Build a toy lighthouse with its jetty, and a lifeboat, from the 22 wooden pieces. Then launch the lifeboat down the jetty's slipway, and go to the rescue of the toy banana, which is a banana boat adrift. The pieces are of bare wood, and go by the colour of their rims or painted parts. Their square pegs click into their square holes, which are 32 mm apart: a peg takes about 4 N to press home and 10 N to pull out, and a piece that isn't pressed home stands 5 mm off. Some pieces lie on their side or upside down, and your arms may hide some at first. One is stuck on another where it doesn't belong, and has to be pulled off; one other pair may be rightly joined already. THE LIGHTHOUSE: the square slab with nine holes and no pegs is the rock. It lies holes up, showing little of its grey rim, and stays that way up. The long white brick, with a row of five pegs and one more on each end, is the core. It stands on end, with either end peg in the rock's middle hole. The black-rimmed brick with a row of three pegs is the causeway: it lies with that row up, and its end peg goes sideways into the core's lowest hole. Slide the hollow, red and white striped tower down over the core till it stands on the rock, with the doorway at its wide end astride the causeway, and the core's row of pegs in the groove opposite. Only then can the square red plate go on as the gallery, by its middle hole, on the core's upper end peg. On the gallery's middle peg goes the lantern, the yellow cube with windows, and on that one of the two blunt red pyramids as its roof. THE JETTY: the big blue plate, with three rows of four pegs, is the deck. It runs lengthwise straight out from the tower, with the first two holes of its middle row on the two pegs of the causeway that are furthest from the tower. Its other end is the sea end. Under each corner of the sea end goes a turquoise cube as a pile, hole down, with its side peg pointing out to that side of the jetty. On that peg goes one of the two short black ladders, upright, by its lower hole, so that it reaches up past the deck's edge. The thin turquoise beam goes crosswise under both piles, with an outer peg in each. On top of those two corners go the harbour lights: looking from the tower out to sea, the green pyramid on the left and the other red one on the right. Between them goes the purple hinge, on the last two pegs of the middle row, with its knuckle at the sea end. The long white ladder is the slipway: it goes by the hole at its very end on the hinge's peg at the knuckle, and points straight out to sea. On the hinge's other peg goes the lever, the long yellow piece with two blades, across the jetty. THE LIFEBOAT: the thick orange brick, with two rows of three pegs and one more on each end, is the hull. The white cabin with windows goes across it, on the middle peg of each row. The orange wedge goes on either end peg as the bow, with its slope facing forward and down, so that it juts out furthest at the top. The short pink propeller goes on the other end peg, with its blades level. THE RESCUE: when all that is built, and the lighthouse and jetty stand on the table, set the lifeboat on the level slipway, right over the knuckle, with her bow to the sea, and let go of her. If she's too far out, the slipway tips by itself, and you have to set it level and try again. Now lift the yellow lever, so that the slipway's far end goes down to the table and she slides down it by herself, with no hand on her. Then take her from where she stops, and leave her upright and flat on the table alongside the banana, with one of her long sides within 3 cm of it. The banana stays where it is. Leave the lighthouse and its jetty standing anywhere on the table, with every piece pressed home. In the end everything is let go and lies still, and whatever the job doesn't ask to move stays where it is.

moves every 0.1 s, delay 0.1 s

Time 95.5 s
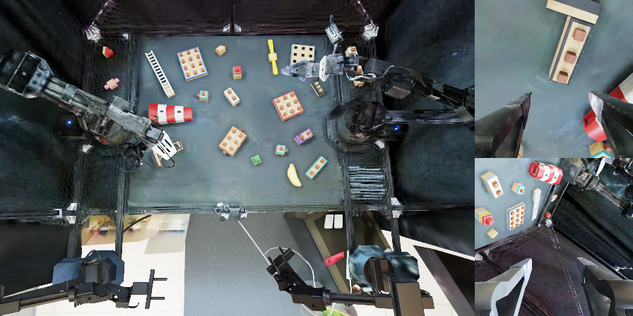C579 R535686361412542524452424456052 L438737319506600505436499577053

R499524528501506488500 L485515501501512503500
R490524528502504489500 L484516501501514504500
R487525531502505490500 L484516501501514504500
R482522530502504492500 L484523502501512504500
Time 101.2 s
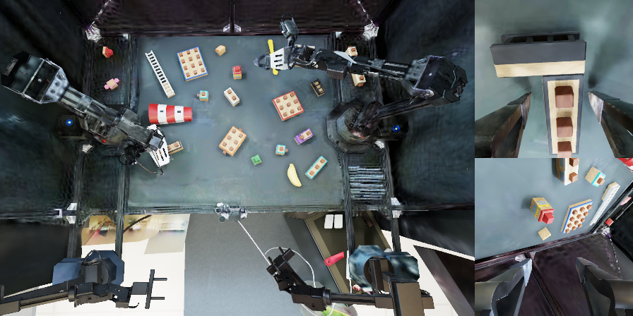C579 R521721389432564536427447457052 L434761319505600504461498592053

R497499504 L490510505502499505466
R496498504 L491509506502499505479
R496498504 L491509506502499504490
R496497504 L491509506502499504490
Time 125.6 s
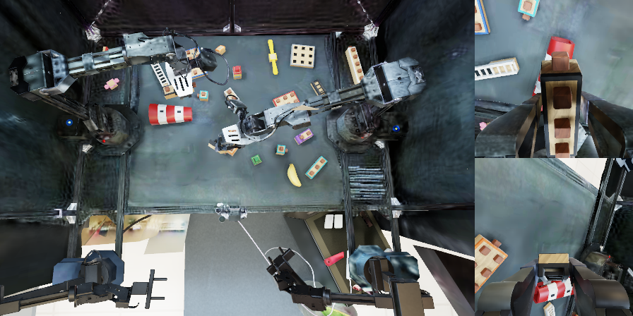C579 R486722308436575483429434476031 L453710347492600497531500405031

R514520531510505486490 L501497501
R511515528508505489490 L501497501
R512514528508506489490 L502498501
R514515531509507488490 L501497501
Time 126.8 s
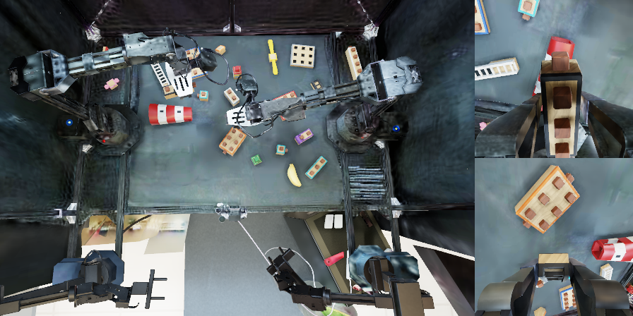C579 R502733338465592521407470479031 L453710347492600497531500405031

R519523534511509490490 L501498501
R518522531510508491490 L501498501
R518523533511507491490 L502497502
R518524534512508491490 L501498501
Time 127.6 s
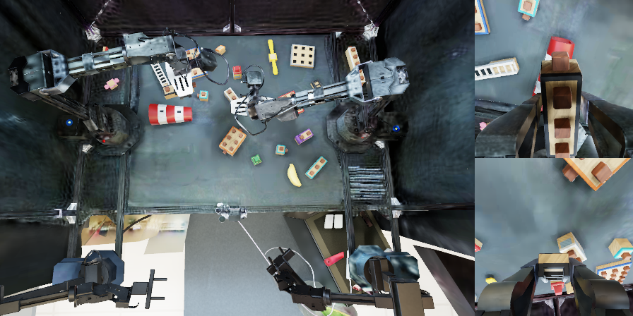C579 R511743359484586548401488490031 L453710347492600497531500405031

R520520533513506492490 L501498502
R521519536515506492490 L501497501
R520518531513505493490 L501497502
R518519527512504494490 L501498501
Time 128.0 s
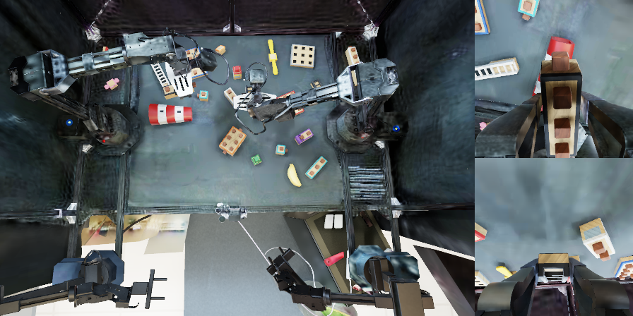C579 R516748369493579561400495495031 L453710347492600497531500405031

R516520523510503495490 L501497501
R514520520509503495490 L501498501
R511516516507502496490 L501497501
R510517511505502496490 L501497502
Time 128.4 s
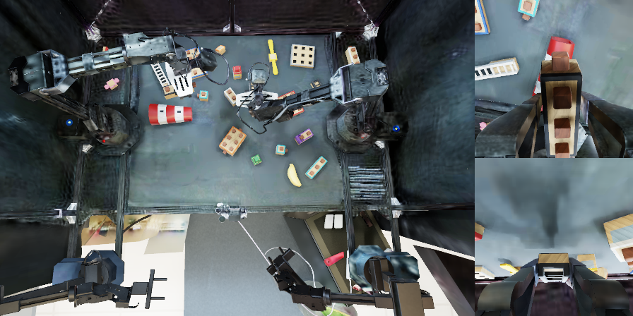C579 R519753375496573569400498497031 L453710347492600497531500405031

R508517505502501497490 L501497502
R507517503501501497490 L502497501
R507516502501502497490 L501498501
R506512503 L501498501
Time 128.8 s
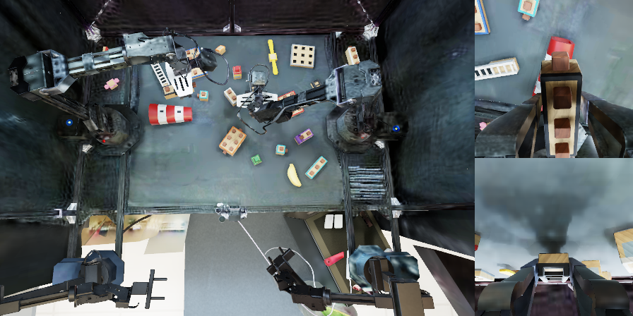C579 R520757376497572569400499497031 L453710347492600497531500405031

R506512502 L501497501
R506513503 L501497501
R505514502 L501498501
R506511502 L502497502
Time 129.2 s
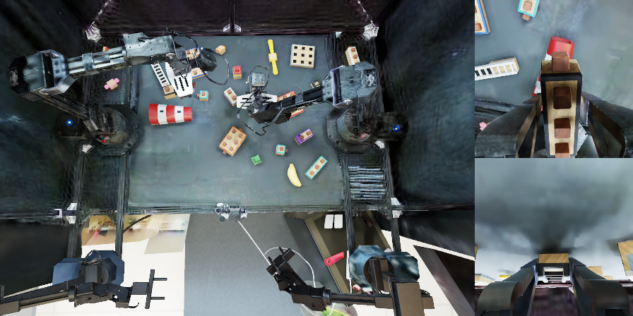C579 R520759376497572570400499497031 L453710347492600497531500405031

R507508503 L502497500
R506507503 L501497501
R507507502 L501498501
R507506502 L501498502
R507507502 L501497501
R508507503 L502497502
R507507502 L501497501
R507507502 L501497501
R507506502 L501497501
R507507502 L501497501
R507507502
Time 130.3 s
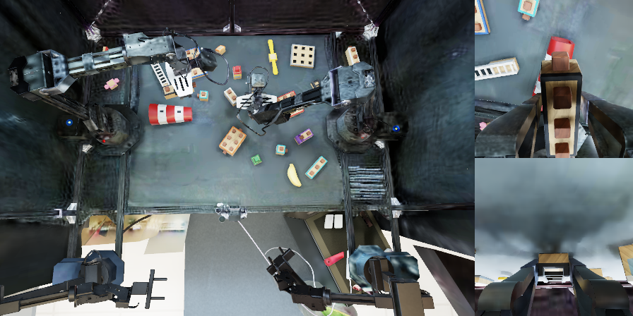C579 R520759376497571570400499497031 L453710347492600497531500405031

R506507501 L501498501
R506505502 L501497501
R506506502 L501497501
R507507501 L501497501
R507507501 L501498501
R507506501 L501497501
R507506501 L501497501
R506506502 L501497501
R506507501 L500498501
R507506502 L501497501
R507507502 L501498501
R507507501500501498518 L501497501
R507506501500501498518 L501498501
R506506502499501498513 L501498502
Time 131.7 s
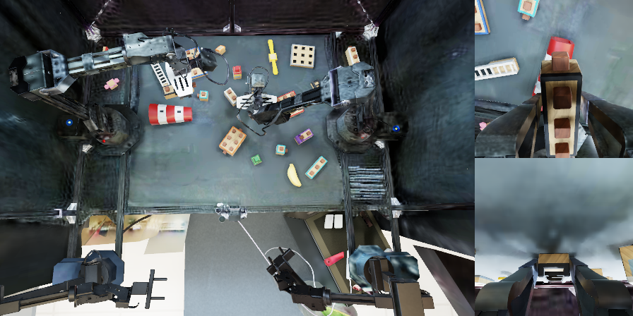C579 R520759376497571570400499497045 L453710347492600497531500405031

R506506502 L501498502
R507506502 L501498501
R507506501 L501498501
R507505502 L501498501
R499494494500501500500 L501498501
R494483486501501502500 L501498501
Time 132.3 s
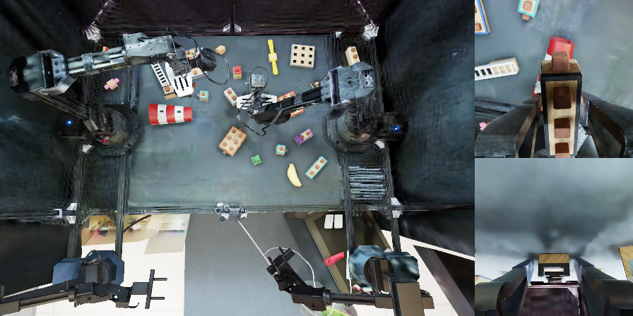C579 R520759376497571570400499497047 L453710347492600497531500405031

R491481485 L501497501
R493476481497503503500 L510510501500494500490
R498473481494506503500 L520522502500488501490
R500473482493507503500 L523528502500487501490
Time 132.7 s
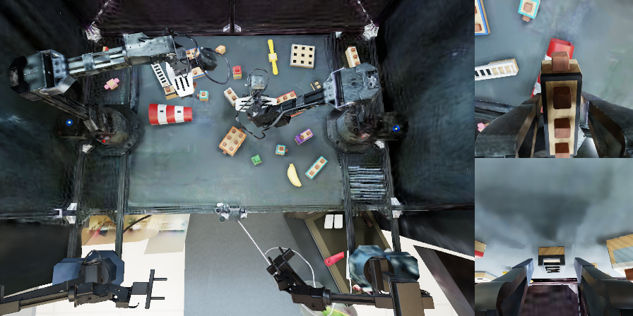C579 R520754371499573568400498501047 L455712348492600497537500407031

R501475481490507502500 L524531501501487501490
R502476481488509502500 L525533500501485500490
R501479485489508502500 L521530500500487501490
R500479483488507503500 L520531500500487500490
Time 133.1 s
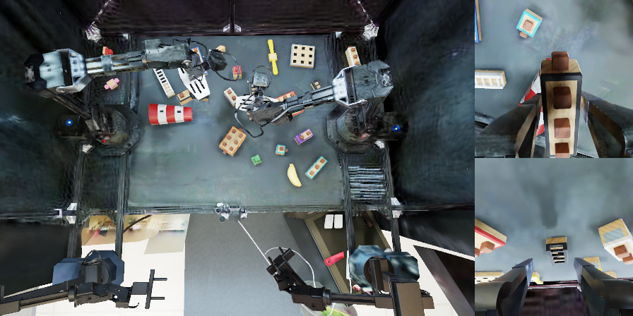C579 R521747364504581558400498510047 L464722348493600496553500415031

R499477481486506503500 L521534499500486500490
R500480483488506503500 L517530499500488501490
R498478482487505504500 L516533498500487501490
R498477479486504503500 L518536498500485501490
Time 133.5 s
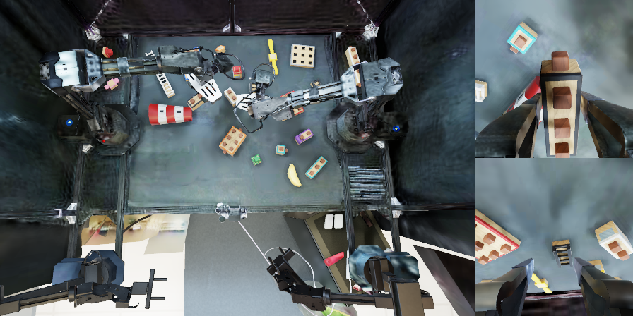C579 R522742357506589545401499516047 L471732349494600495567501426031

R497477482487503503500 L516532497500488500490
R497476480487503504500 L514534497500488500490
R497474477485502504500 L515537497500486500490
R497476480487501504500 L512534497500487501490
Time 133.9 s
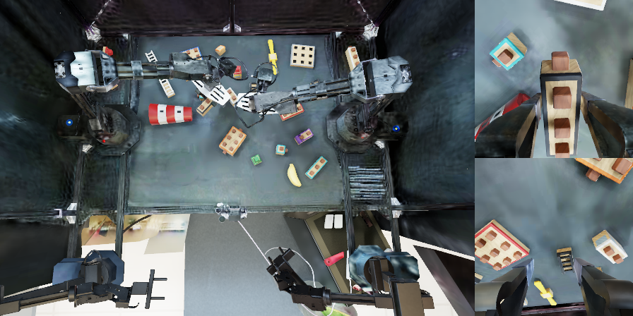C579 R522736349505596529402499518047 L478744349496600495579500439031

R496474478486501504500 L510535497500489501490
R496473476486500504500 L508537497500491501490
R496473479487500505500 L506533497500492500490
R496476482489499505500 L502524497500496501490
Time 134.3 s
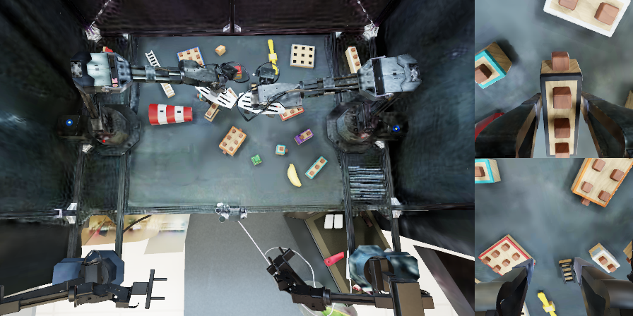C579 R522729341502599514402499518047 L482755349497600494586500450031

R496479485490499504500 L501517498
R496480488492499504500 L500513498
R496483490493499503500 L500510498
R496485492494499503500 L499509498
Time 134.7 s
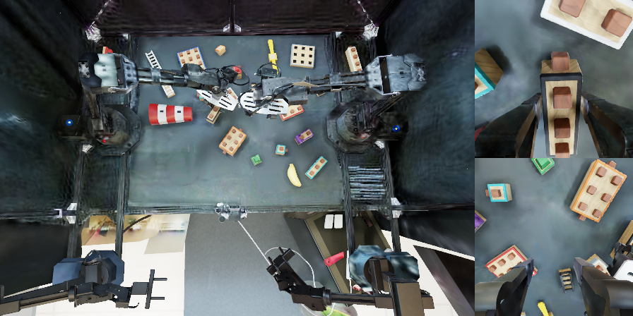C579 R522724336499600504401499516047 L483759348497600494587500451031

R497487494495500503500 L499507498
R497488495496500503500 L499508498
R498490497498500502500 L499507497
R497492498 L499507498
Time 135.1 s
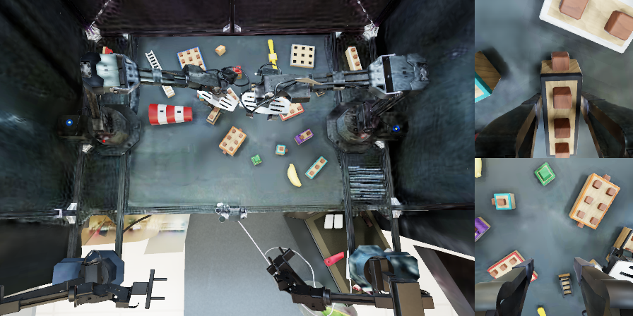C579 R522721334498600499401498516047 L483761348497600494587500451031

R497493500 L499509498
R497495499 L498509498
R497494500 L498507498
R497495500 L499507497
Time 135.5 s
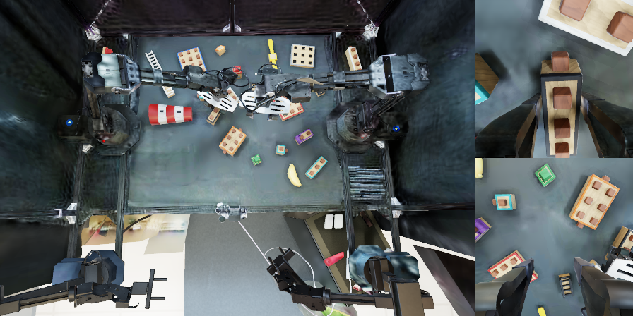C579 R522721334498600499401498516047 L483762348497600494587500451031

R497494498 L498506498
R497495499 L498506498
R497494500 L499506499
R497495499 L499506498
R497495499 L498506499
R498496499 L499505499
R497495500 L498506498
R497495499 L499505499
R497495500 L499506498
R497495500 L499505498
R497496500 L498506498
R497494500 L498507499
R507484499 L498506499500500501518
R518473499499499500500 L499506498500500501518
R522471499 L499506498500500501513
R528468497 L500488499500500500500
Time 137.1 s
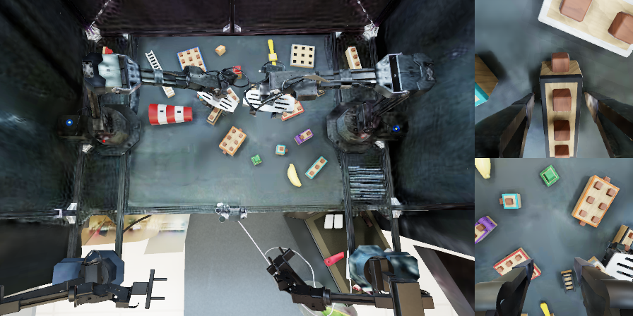C579 R527715334498600499401498515047 L483763348497600494587500451047

R532464495499499500500 L503472499501501499500
R524475497 L505465502501508498500
R513490497 L510464505501514497500
R504500498 L509476505501519498500
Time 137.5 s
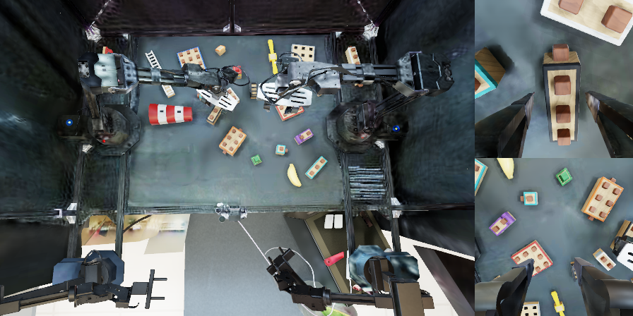C579 R534705334497600499401497515047 L482756348495600494583501444047

R502501498 L508486507501520499500
L508490507500520499500
R500501498 L509490508500520499500
R501502498 L509492509501520499500
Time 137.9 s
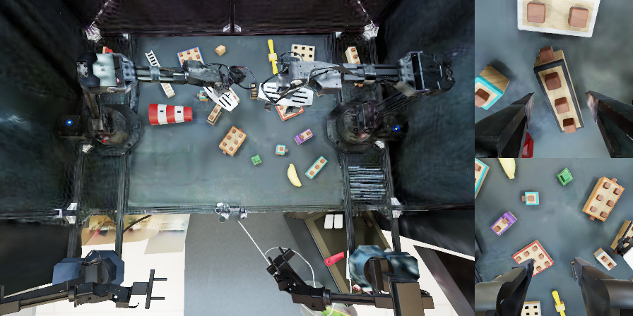C579 R534705334497600499401497515047 L482752349494600495565500424047

R501502499 L508494509501519500500
R500501498 L508495509500519500500
R501501498 L508495509500520500500
R501501498 L508494509500519499500
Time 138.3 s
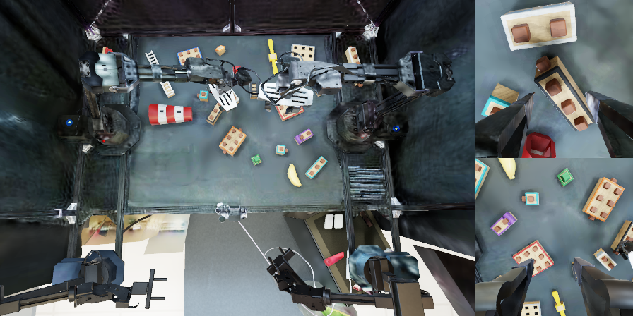C579 R535705334497600499401497515047 L483750352493600497544500410047

R500501498 L509493508500519499500
R500502499 L508494507500519500500
L508494507500520500500
R501501498 L508494508500520499500
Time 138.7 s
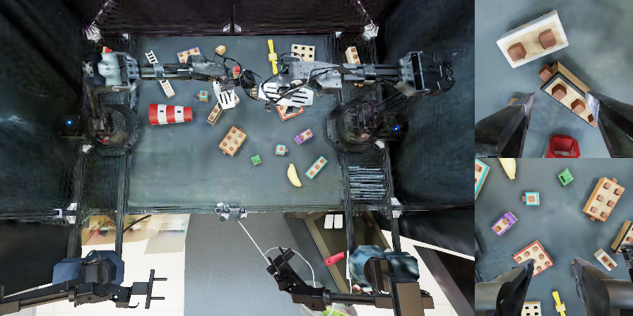C579 R535705334497600499401497515047 L483749354492600498520499402047

L508495508500520499500
L508494508500519499500
R500502499 L510494508500519499500
L510494508500519499506
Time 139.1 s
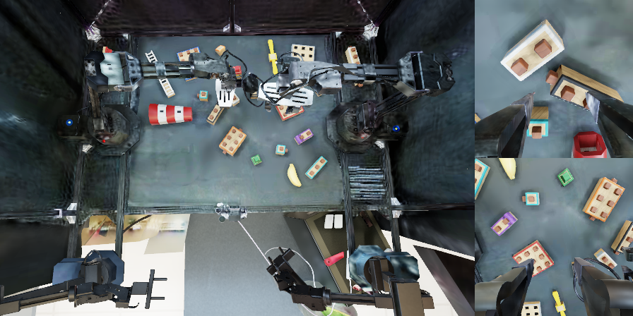C579 R535705334497600499401497515047 L483748357492600499494499400047

L509494507500519499506
L508494508500519499500
L507494509500520499500
L508494508500520499500
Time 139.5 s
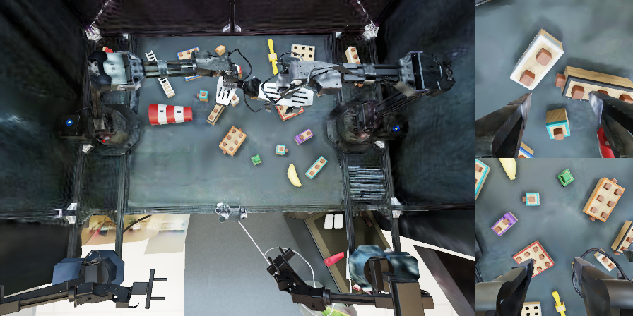C579 R535705334497600498401497515047 L484746360492600501469498405053

L509492507500520499500
L508493507500520500500
L509493507500520499500
L508494507500519499500
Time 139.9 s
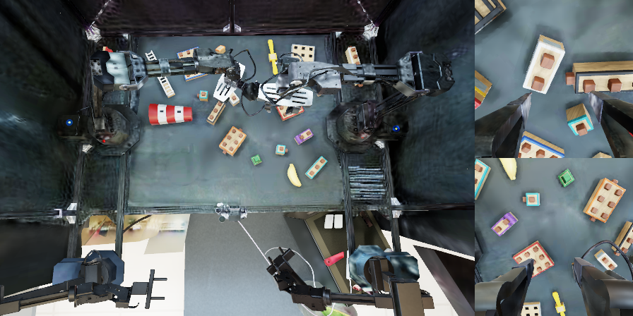C579 R535706334497600498401498514047 L486745364492600503445498417053

L508494506500519499500
L508494507500519499500
L508493507500520499500
L506499506500515499500
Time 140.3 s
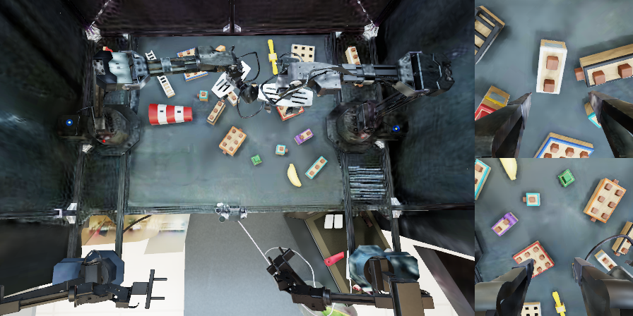C579 R535706334498600498401498514047 L487743367493600504426497433053

L504504504500508500500
L503507503500505500500
L503507503500504500500
L502507503500504499500
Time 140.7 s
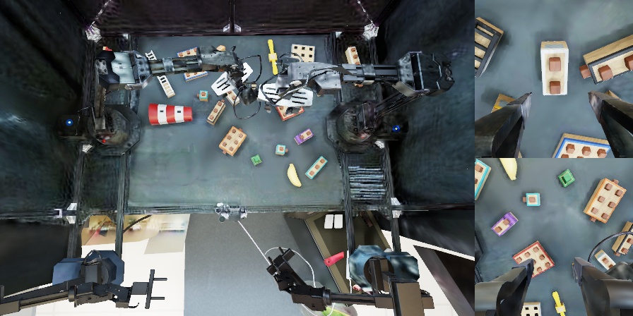C579 R535706334498600498401498514047 L488745368493600505420497440053

L502508503500504499500
L500506503
L499505502
L499502502
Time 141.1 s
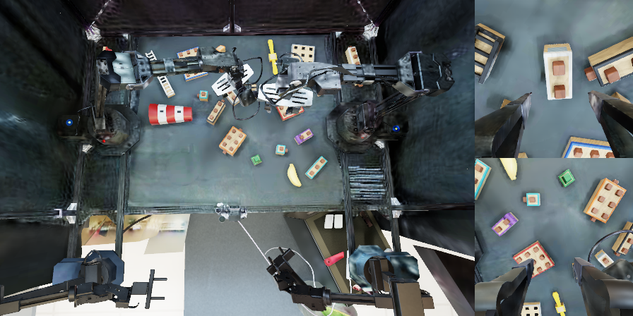C579 R535706334498600498401498514047 L489747369494600505418498443053

L499502502
L499502502
L499502502
L499501501
L498502502
L499502501
hold
hold
L499501502
L499501502
L499500502
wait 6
L499511500499498500500
L499520499499497500500
L499521500500496501500
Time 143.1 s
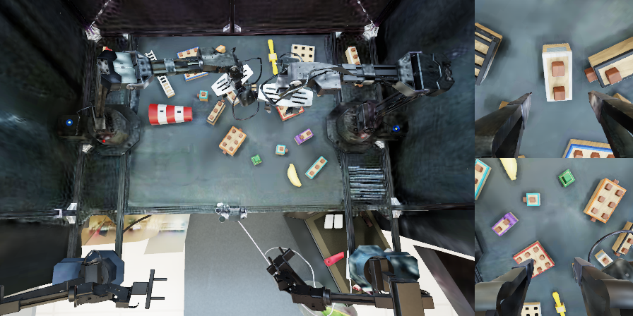C579 R535706334498600498401498514047 L488750369494600504418497443053

L500517500500497500500
L500514500
L501513500
L500510500
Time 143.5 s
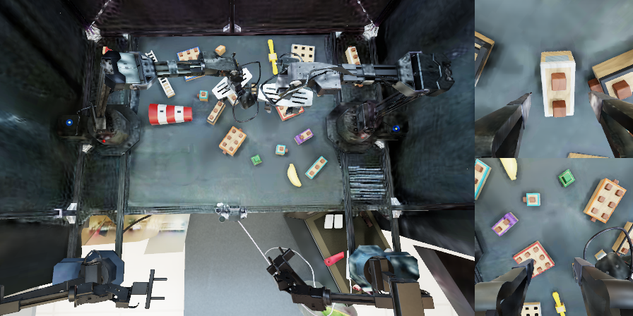C579 R535706334498600498401498514047 L488756369493600504419497441053

L500507499
L501506500
L501507499
L501507500
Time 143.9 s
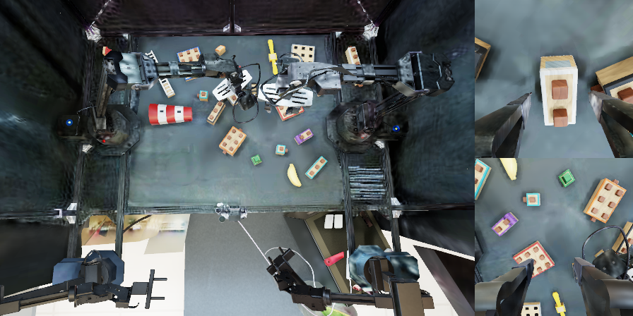C579 R535706334498600498401498514047 L488758369494600504419498441053

L499508499
L499506498
L499507497
L498506496500500502466
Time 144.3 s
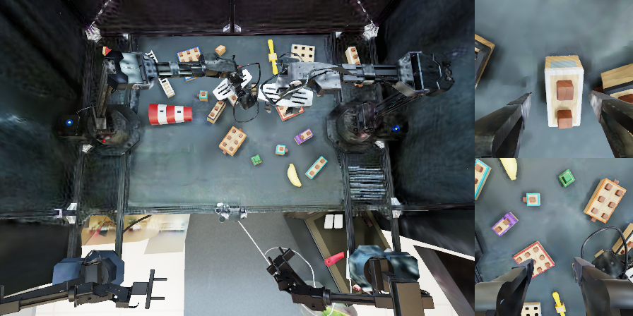C579 R535706334498600498401498514047 L489759370495600505419499441053

L498505497500500501466
L499503497500500501479
L500500498500500500490
L501500497500500500490
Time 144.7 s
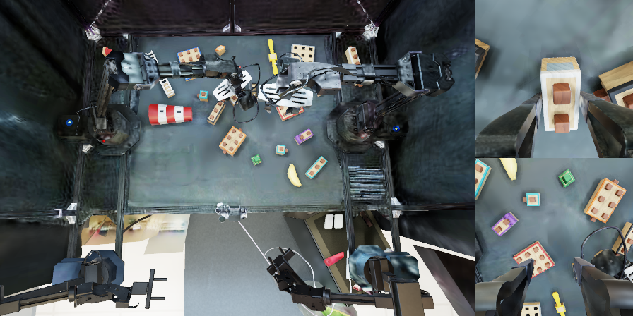C579 R535706334498600498401498514047 L488760369494600504420498441031

L500500498500500500490
L500500498
L500500497
hold
L500500497
L501500497
L500500497
L500500497
L499501497
L499502497
L501500497
L499501497
L500501496
L500500498
L499501497
hold
L501499498
hold
L500500497
L500500497
L501500497
L499501497
hold
L500500498
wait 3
R513500503 L501486498500499499490
R526500504501500500500 L503470500501499498490
R522499504 L504472499
R520499504 L510467488501499496490
R521503503 L512467476501497496490
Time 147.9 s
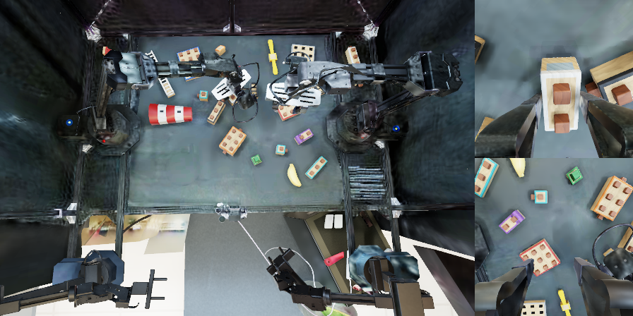C579 R541705334497600499401498514047 L487757368491600503421495439031

R524502503 L514466465501496495490
R517502503 L513469460501495495490
R508502503 L512471460501494495490
R503503503 L511473461500494496490
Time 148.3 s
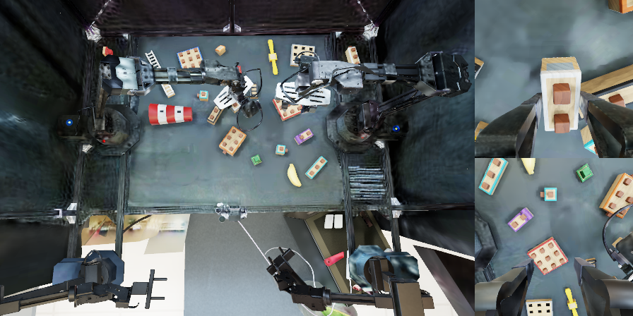C579 R547705335497600499401497514047 L489751355491600503426496433031

R501502502 L509474461500494496490
R501503502 L508474461500493495490
R502502502 L506475461501494495490
R501502502 L505475460500494495490
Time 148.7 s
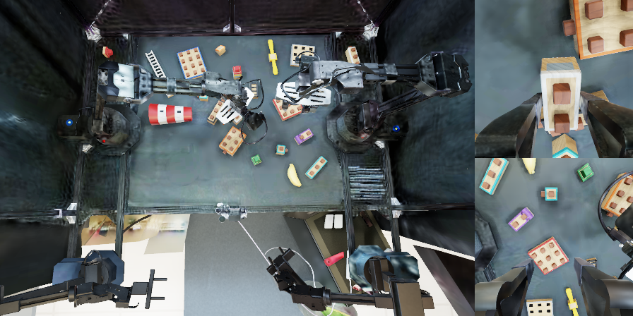C579 R547705335497600499401497514047 L490747340491600503433496426031

R501502502 L503476460500493496490
R500502501 L502476461500493496490
R500503502 L504478474500497495490
R501502502 L503484478500498495490
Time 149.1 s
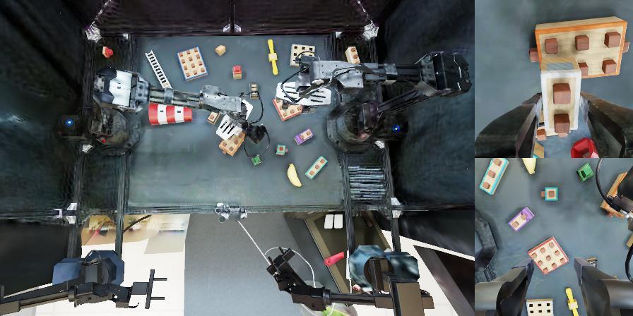C579 R547706335497600499401497514047 L489745327490599503439496421031

R501502502 L502489482500496496490
R501502502 L501492481500496497490
R501502502 L500494483500498497490
R501503502 L501497489
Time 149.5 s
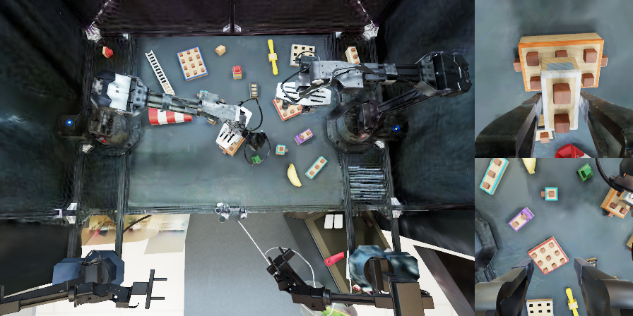C579 R547706335497600499401497514047 L488745321491600502443497418031

R501502502 L503498496500500497490
R501502502 L503499501
R501502502 L502502501
R500502502 L503502500
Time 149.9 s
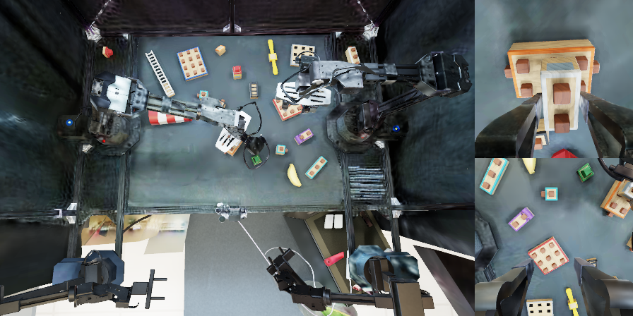C579 R547706335497600499401497514047 L488746319492600502443497418031

R501501502 L503503500
R500501502 L502505500
R501502502 L503503501
R501502502 L503501502
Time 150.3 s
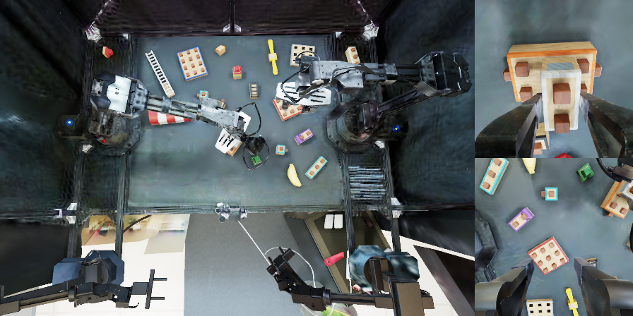C579 R547706335497600499401497514047 L488748319493600502443498418031

R500502502 L502499501
R501502502 L502500501
R501502502 L503499500
L503499500
R501502502 L502499501
R501502502 L502498500
R501502502 L503499501
R501502502 L503499501
R501502502 L502499501
R501502502 L502499501
R501502501 L503498501
R501502502
R501502502 L502499504502500500490
R501502502 L503499507504499500490
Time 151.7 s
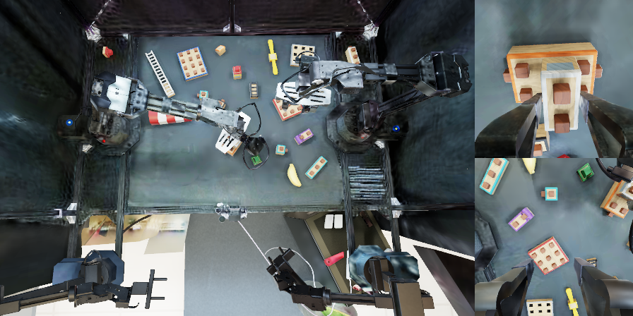C579 R547706335497600499401497514047 L488748320492600503443498418031

R501502502 L503500506503499499490
R501503502 L503501503
R501502502 L504500502
R501502502 L502501500
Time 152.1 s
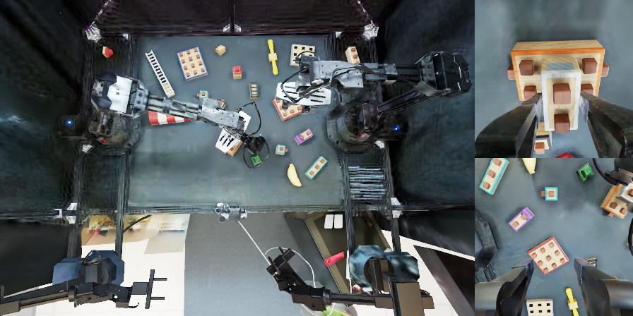C579 R547706335497600499401497514047 L489749321493600505443500417031

R501502502 L501503501
R500502502 L501502501
R501502502 L501503501
R501502502 L502503502
